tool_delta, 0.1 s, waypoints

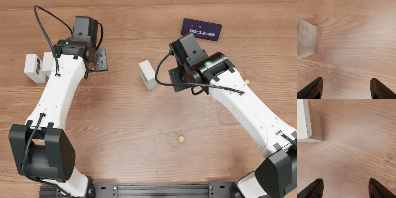R 96 735 323, -12 93 36, 94 -1 35, 49. L -192 751 379, -8 93 36, 99 2 15, 53. Camera 905, -1 95 32, 100 1 0

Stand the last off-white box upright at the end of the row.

R470539469501506503501 L495554487503503492501
